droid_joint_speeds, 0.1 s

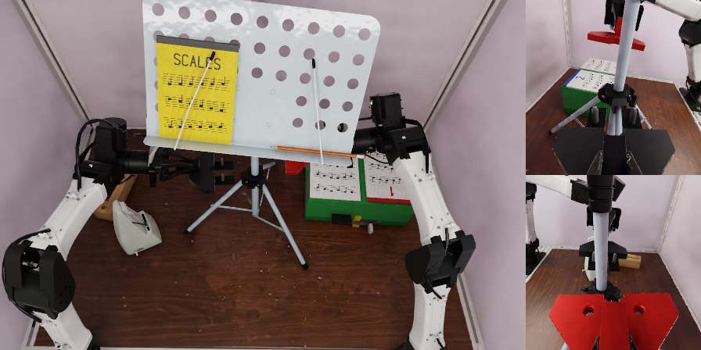R joints 14 122 134 -57 -70 -47, 431 -130 351, 1 97 -25, 100 1 6, 16. L joints -11 104 91 -17 72 24, 408 161 307, 8 -98 -16, -99 -9 9, 16. Camera -123 -12 1113, 53 0 -85, 1 -100 1

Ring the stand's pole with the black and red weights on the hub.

[0.00, -0.12, -0.22, 0.26, -0.01, 0.14, 1.00, 0.02, 0.02, 0.04, -0.04, 0.02, 0.02, 1.00]
